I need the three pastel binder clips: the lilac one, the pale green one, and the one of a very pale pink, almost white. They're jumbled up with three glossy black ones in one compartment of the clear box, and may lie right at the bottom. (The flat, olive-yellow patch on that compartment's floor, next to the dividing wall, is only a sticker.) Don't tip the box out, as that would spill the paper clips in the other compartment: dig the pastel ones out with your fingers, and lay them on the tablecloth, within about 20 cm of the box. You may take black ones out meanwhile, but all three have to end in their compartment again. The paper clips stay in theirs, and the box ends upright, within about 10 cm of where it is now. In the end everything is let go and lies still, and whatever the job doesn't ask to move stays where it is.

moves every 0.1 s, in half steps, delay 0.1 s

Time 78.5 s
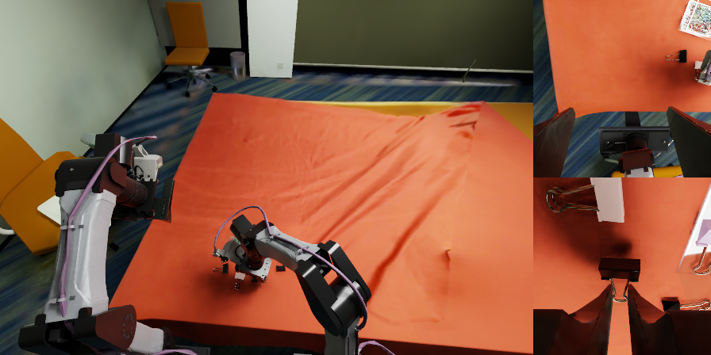C545 R494698331484599499528505596014 L424630345503589546600499495087

R500514488498500498512
R498510490498500498510
R498510490
R497508492
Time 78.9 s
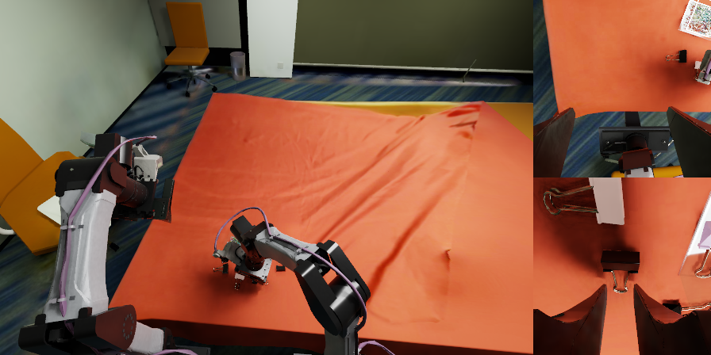C545 R494699331485599499528505596024 L424630345503589546600499495087

R496508490
R497508492
R497508492
R497508492
R497508492
R497508492
R497506492
R499506494
R499504496
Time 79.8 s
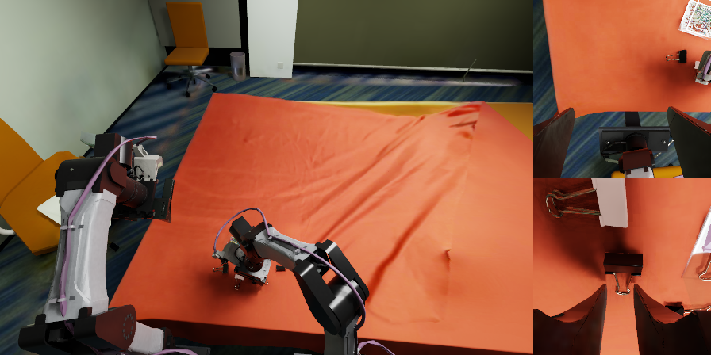C545 R494699331485599498528506596024 L424630345503589546600499495087

R501502496
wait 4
R495476505
R490450512500502502500
R486436516505518505514
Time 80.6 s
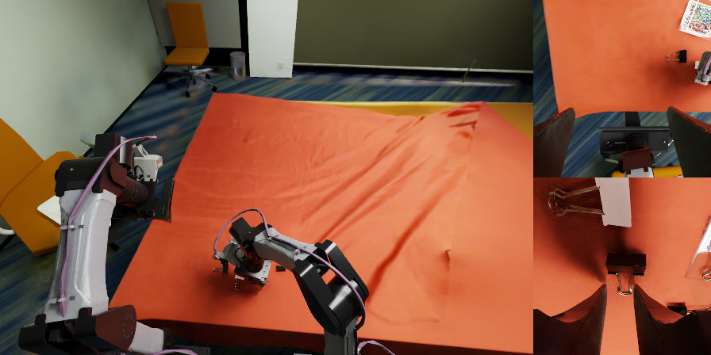C545 R494700330485599498528506596024 L424630345503589546600499495087

R481432521510534509514
R490430514510546511509
R490422514512552512500
R491414518514556514500
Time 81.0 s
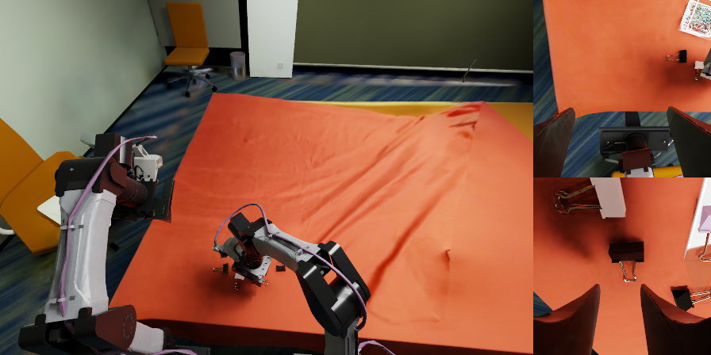C545 R494695330486599498539508592037 L424630345503589546600499495087

R491414520514558512500
R493416521514558510500
R496418525516558510500
R497422533516560510500
